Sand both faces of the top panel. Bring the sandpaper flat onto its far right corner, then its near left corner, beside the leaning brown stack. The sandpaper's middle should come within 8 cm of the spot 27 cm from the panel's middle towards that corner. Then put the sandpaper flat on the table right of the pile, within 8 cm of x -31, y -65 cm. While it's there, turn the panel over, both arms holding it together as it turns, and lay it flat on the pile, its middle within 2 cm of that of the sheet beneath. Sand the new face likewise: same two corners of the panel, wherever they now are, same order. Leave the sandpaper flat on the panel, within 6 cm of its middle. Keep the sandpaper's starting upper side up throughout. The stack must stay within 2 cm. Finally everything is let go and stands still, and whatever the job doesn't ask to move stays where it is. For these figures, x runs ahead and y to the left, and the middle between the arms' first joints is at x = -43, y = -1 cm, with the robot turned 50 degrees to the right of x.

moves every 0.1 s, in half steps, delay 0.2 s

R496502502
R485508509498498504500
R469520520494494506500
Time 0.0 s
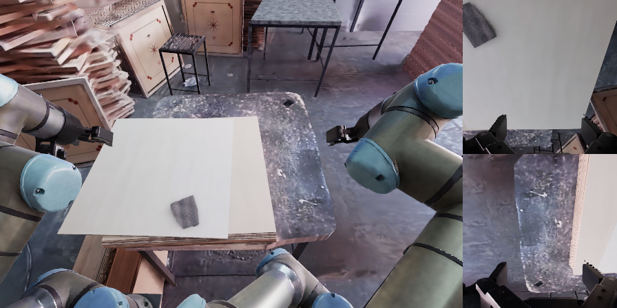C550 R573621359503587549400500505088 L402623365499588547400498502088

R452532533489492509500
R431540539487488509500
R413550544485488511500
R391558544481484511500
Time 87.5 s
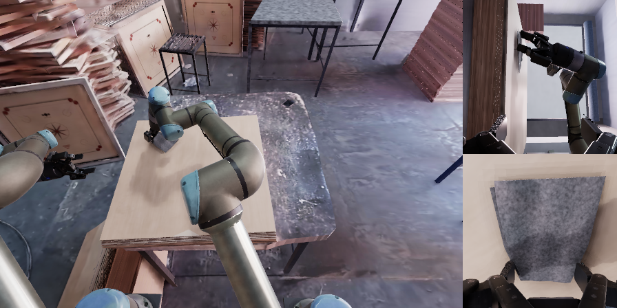C550 R405706451469592523441501419072 L354689400598497520497400499088

R487502515500504500490
R487504511500506500490
R491504509
R491504509500504500490
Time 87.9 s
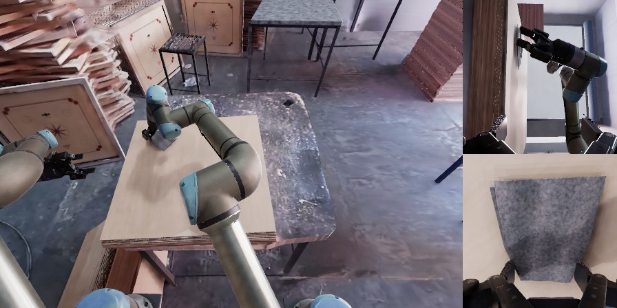C550 R403706453469592524439500421072 L354689400598497520497400499088

R491502509
R491502509498504500490
R493502508
R494504506
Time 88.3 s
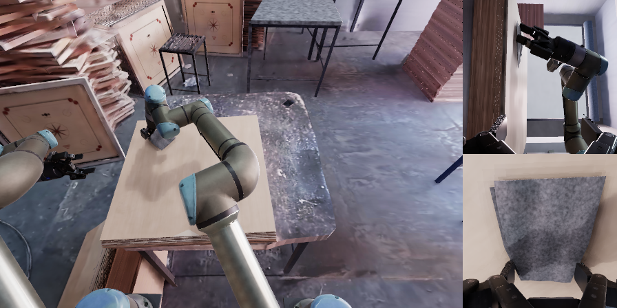C550 R401706455469592525438500422072 L354689400598497520497400499088

R494504506500502500490
R494504506
R496502506
R498502504
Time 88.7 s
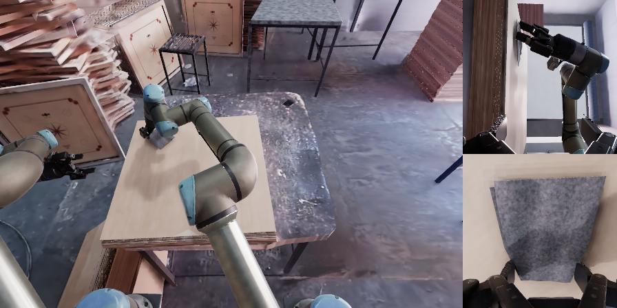C550 R400706456470592525436500423072 L354689400598497520497400499088

R498502504500502500490
R496504504
R496504504
R496504504
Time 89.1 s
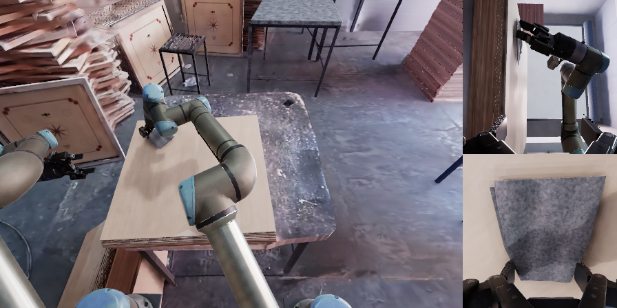C550 R399706457470592525436500424072 L354689400598497520497400499088

R498502502500502500490
R496502504
R496502504
R496502504
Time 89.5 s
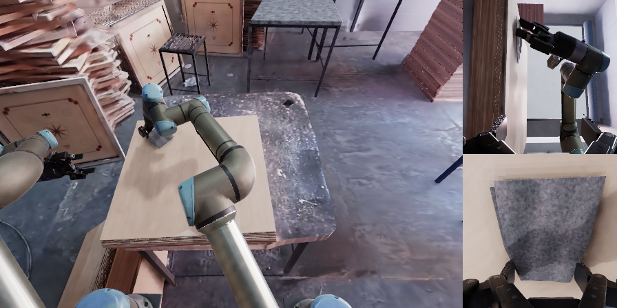C550 R399707457470592526435500424072 L354689400598497520497400499088

R498504504500502500490
R498504502
hold
hold
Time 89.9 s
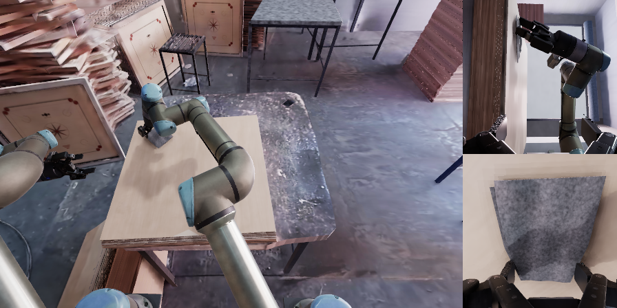C550 R398707458470592526434500425072 L354689400598497520497400499088

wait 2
R502502498
R506502494
R515500487
R521492481
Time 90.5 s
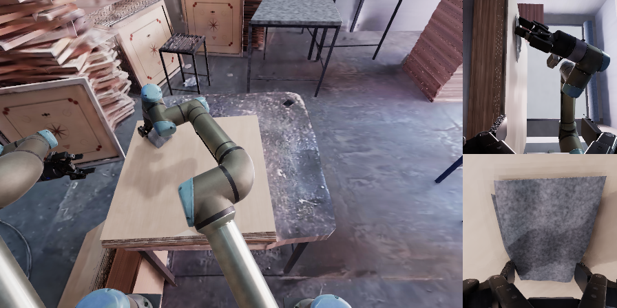C550 R398708457470592526434500425072 L354689400598497520497400499088

R526492480
R526494480
R524494480
R526494480
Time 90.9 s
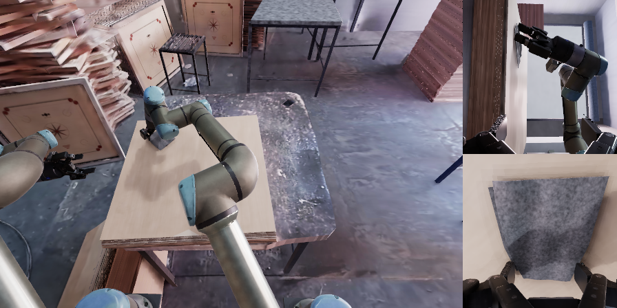C550 R402708454470592526434500425072 L354689400598497520497400499088

R524494480
R523494482
R523494482
R523494482
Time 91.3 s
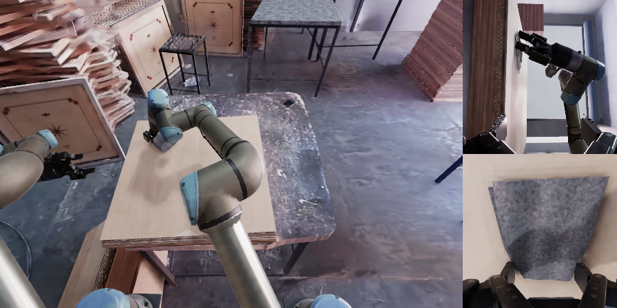C550 R406708450470592526434500425072 L354689400598497520497400499088

R526494480
R524494478
R526494480
R524494480
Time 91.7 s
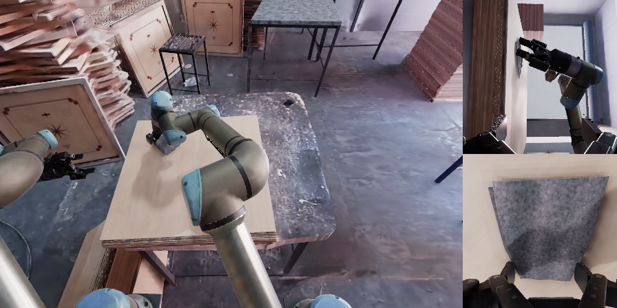C550 R411707446470592526434500425072 L354689400598497520497400499088

R526494480
R524494480
R524494480
R524494480
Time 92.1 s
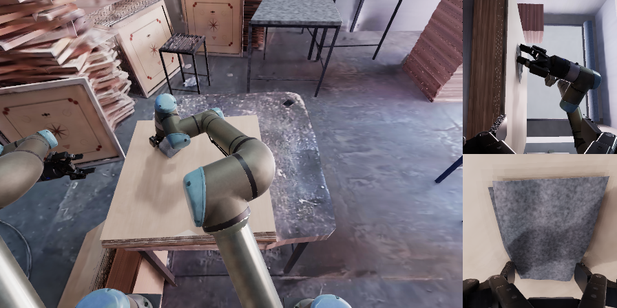C550 R415707442470592526434500425072 L354689400598497520497400499088

R526494480
R526494480
R524494480
R524494480
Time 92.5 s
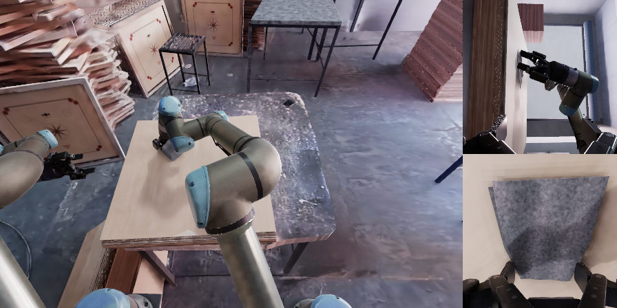C550 R420707438470592526434500425072 L354689400598497520497400499088

R524494480
R524494480
R524494480
R526494480
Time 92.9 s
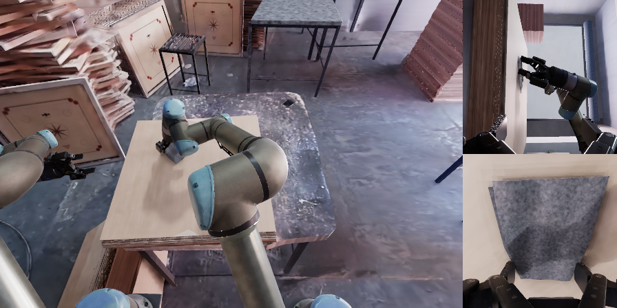C550 R424707433470592526434500425072 L354689400598497520497400499088

R526494480
R524496480
R524496480
R524496480
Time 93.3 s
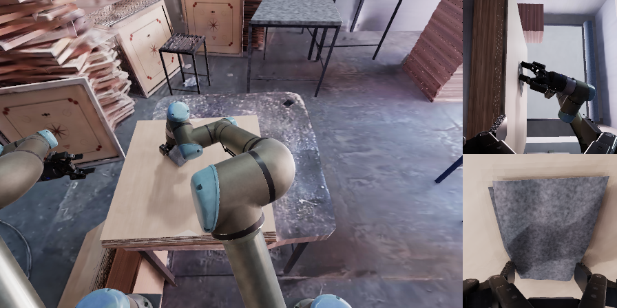C550 R428707429470592526434500425072 L354689400598497520497400499088

R526494480
R524496480
R524496480
R524496480
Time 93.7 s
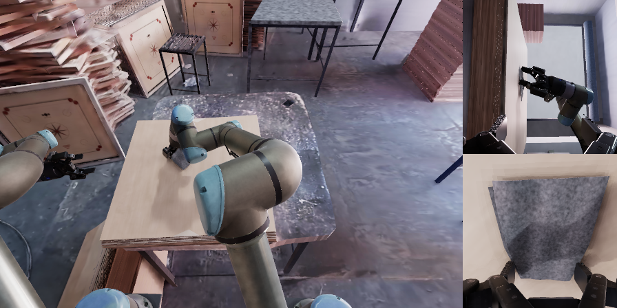C550 R433707425470592526434500425072 L354689400598497520497400499088

R526496480
R526496480
R526496480
R524496480
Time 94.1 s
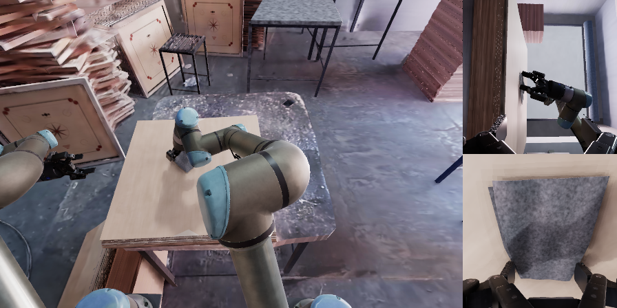C550 R437707421470592526434500425072 L354689400598497520497400499088

R524496480
R524496480
R517496487
R515496489
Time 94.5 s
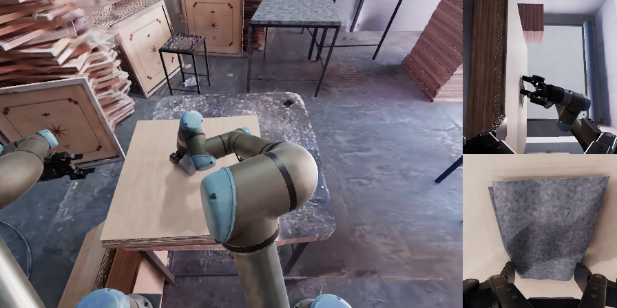C550 R441707417470592526434500425072 L354689400598497520497400499088

R513496489
R517496485
R515496487
R513496491
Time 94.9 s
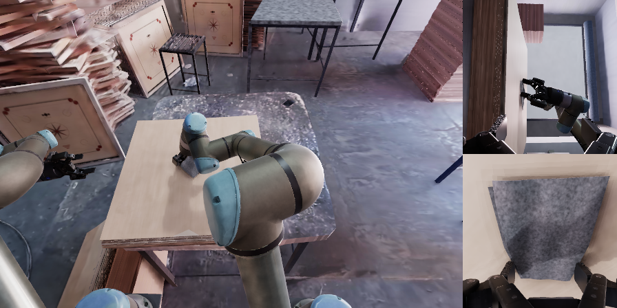C550 R444707415470592526434500425072 L354689400598497520497400499088

R508496495502500502490
R504494498502500502514
R502494500502500502509
R500486502500500500516
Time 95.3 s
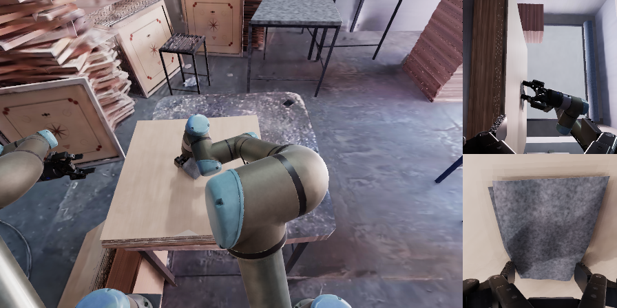C550 R445707413469591526434500425072 L354689400598497520497400499088

R500478500500500500507
R500468502500500500505
R500464500
R500470502
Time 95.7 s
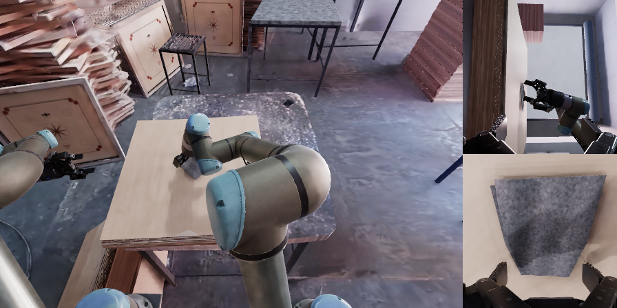C550 R445704413469592526434500425087 L354689400598497520497400499088

R500476502
R500480502
R500484502
R500490500
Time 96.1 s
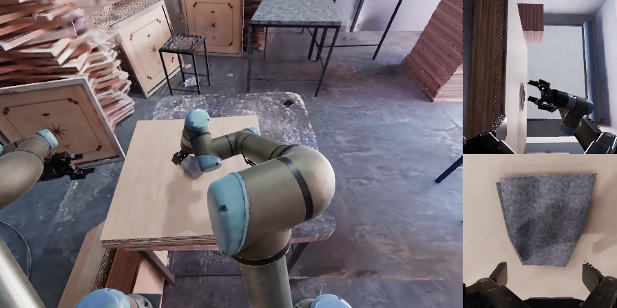C550 R445701413469592526434500425087 L354689400598497520497400499088

R500496502
R500496500
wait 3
R520488505
R573462517502500494500
R651424525505502488500
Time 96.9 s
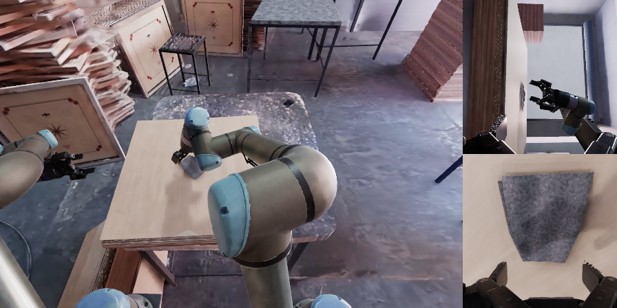C550 R446699414469591526434500425087 L354689400598497520497400499088

R723390520505502482500
R775370498505504480500
R687414491503502486500
R697416464503502486500
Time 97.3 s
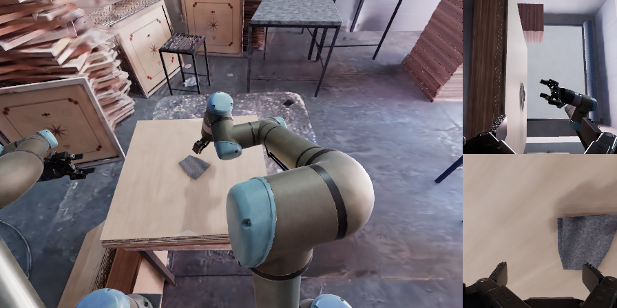C550 R482681417478593529434508426087 L354689400598497520497400499088

R723410432499500482500
R695420438499502484500
R672432416497502484500
R672440390495502484500
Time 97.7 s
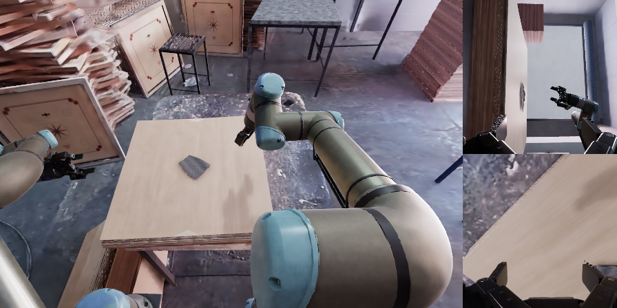C550 R520664407488595530434515426087 L354689400598497520497400499088

R709424348495500482500
R654450359495500486500
R607468383495500490500
R560484424497500492500
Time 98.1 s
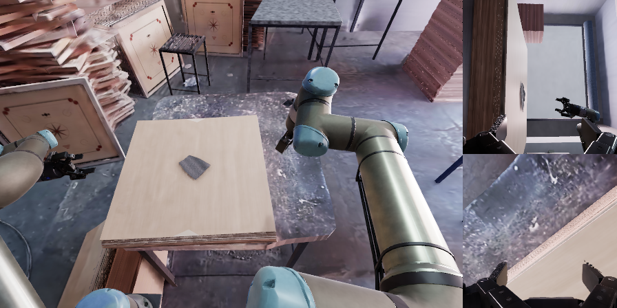C550 R551654385498596527436519426087 L354689400598497520497400499088

R525494466
R505500492
hold
hold
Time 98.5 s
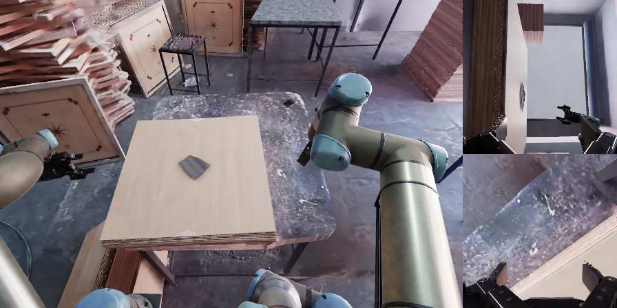C550 R558652375501596526436521426087 L354689400598497520497400499088

hold
hold
hold
hold
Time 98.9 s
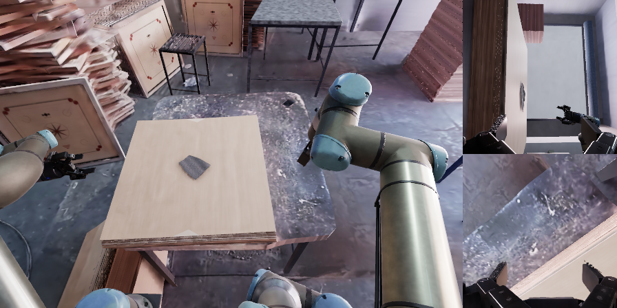C550 R558652375501597526436521426087 L354689400598497520497400499088

hold
hold
hold
hold
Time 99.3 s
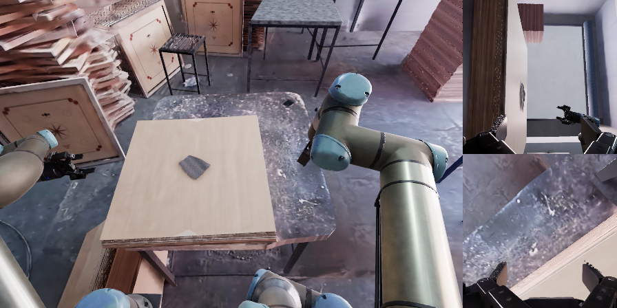C550 R558652375501597526436521426087 L354689400598497520497400499088

hold
hold
hold
hold
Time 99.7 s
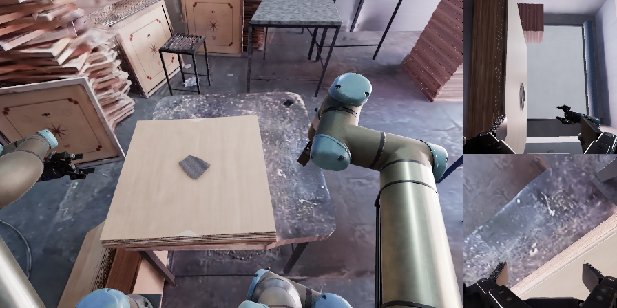C550 R558652375501597526436521426087 L354689400598497520497400499088

done
